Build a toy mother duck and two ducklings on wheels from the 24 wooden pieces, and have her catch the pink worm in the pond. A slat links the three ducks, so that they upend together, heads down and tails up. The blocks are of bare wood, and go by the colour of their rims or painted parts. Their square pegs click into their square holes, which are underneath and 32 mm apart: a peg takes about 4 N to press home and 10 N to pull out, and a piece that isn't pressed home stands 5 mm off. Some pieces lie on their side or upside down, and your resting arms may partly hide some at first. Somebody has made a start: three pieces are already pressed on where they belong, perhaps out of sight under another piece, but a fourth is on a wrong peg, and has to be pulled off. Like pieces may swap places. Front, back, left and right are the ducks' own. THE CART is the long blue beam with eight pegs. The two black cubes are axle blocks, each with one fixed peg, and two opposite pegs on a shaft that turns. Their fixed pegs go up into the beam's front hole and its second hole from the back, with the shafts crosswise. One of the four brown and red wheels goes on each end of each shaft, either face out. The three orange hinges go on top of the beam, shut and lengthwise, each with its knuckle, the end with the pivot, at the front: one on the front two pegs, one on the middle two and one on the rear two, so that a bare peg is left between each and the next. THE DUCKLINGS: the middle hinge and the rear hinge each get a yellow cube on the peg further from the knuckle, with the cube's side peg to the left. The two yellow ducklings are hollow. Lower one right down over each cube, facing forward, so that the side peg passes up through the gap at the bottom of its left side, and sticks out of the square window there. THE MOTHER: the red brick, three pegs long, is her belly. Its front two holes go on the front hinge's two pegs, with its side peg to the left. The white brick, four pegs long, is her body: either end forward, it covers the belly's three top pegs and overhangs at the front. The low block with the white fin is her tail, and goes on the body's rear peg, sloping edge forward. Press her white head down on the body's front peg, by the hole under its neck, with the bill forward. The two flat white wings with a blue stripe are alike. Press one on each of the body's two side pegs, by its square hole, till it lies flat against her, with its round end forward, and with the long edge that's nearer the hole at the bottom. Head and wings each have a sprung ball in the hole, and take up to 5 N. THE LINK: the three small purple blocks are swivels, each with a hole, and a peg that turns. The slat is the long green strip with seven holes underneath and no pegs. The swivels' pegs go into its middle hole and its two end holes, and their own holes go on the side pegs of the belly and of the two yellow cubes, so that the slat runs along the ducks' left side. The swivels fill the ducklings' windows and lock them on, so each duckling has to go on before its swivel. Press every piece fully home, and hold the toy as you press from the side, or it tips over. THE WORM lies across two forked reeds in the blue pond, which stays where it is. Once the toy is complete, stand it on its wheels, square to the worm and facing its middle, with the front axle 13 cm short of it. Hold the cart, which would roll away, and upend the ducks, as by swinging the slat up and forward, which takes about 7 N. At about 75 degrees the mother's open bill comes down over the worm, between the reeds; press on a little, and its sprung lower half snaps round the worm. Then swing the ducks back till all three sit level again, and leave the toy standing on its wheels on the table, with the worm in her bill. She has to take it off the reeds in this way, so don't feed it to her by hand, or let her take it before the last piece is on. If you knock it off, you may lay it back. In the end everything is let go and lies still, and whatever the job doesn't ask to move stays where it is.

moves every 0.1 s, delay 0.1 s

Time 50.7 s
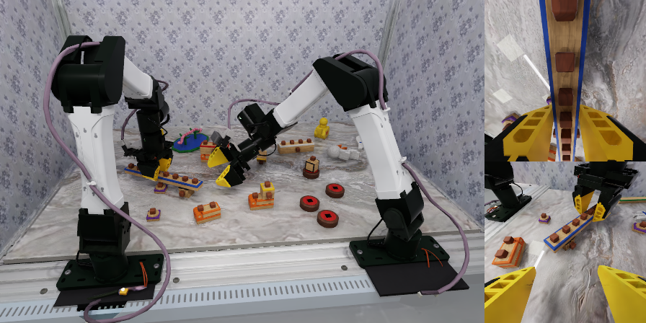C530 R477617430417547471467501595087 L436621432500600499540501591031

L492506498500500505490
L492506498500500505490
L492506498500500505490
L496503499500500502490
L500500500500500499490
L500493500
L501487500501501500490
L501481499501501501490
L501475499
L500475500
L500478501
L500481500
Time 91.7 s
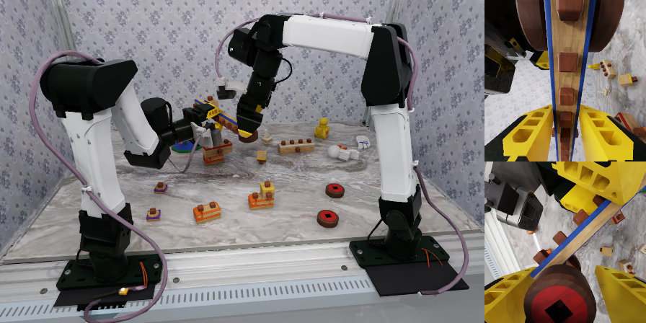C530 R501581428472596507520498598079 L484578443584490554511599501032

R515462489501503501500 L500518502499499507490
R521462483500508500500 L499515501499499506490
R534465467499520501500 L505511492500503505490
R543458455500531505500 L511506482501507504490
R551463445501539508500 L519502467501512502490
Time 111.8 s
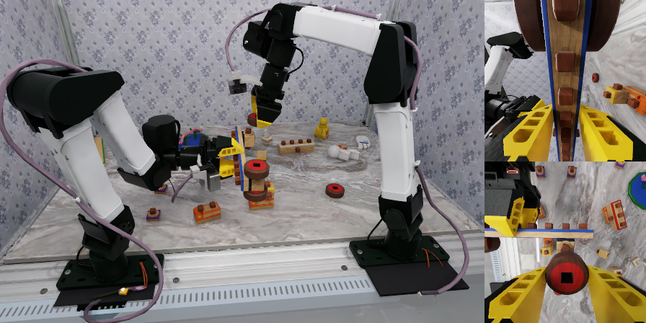C530 R508576427470595498492500600051 L499587401600502505498600500031

R501502500
R500502501
R500502501
R500502501
R500502501
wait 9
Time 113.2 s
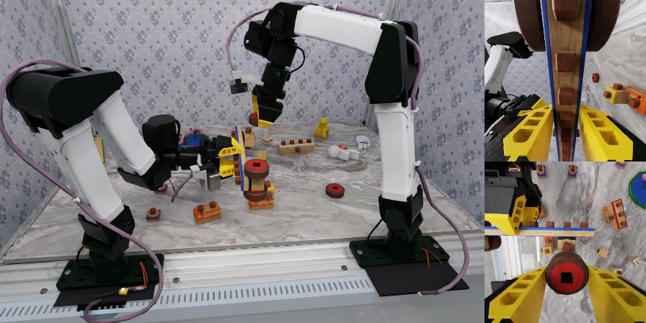C530 R509576427471596498492500600051 L499587401600502505498600500031

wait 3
R493502500500511499490
R486503499500521499490
R483506498500527499490
R478507498501529501490
R481505501502524502490
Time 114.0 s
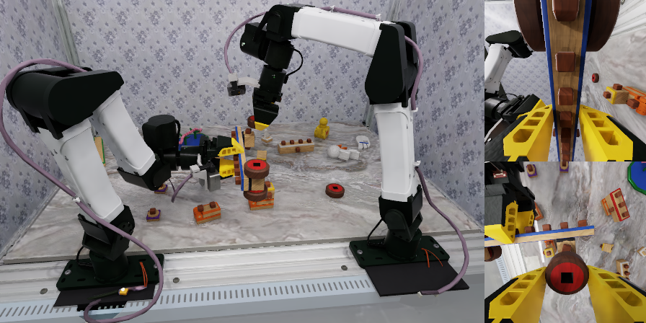C530 R508578426474597501508502600051 L499587401600502505498600499031

R484501504503520503490
R487497506503514504490
R489496504503509503490
R491496503502505503490
R491496502502503503490
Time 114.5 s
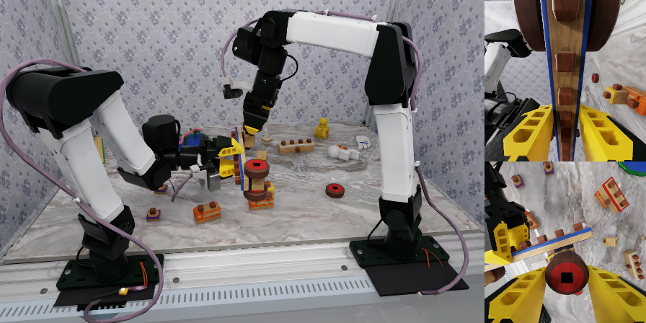C530 R505580426476597505527502596051 L499587401600502505498600499031

R491496502503502503490
R491496502503502503490
R492497502502501503490
R494497501
R496497501
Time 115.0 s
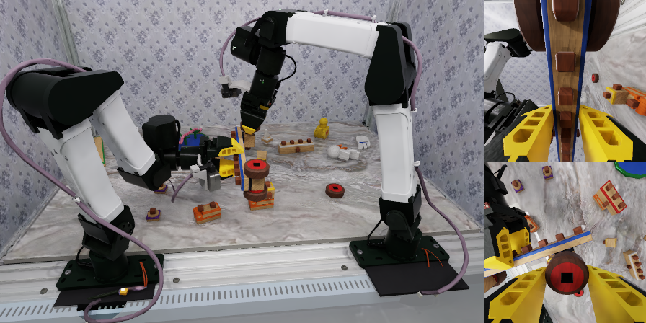C530 R504580426475596507528501596051 L499587401600502505498600499031

R498498501
R499498500
R499498500
hold
hold
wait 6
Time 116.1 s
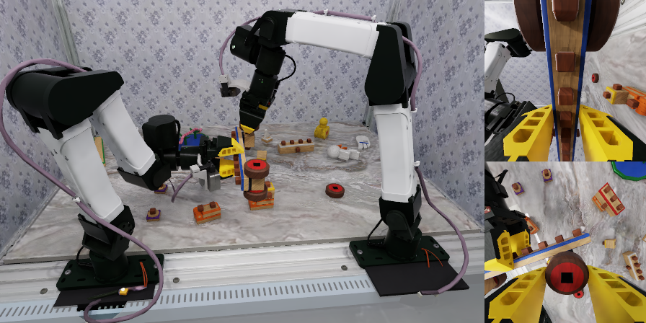C530 R503579426473596508529500596051 L499587401600502505498600499031

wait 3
R500503501
R499506501499500498490
R499509501
R499509501
R499510501498500497490
R499510501498500498490
R499510501
R499510501
R499510501
R499509501
R500507501
R500504501
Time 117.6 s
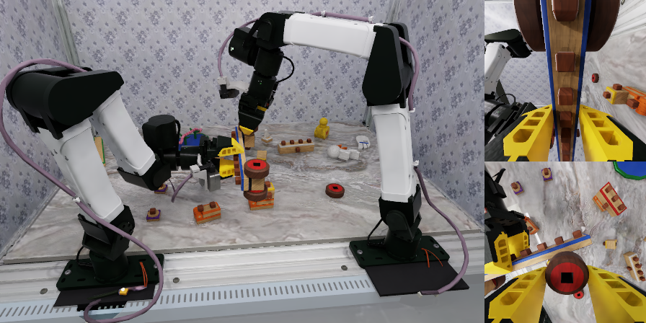C530 R502580426474596507529501596051 L499587401600502505498600499031

R501502500
hold
hold
hold
hold
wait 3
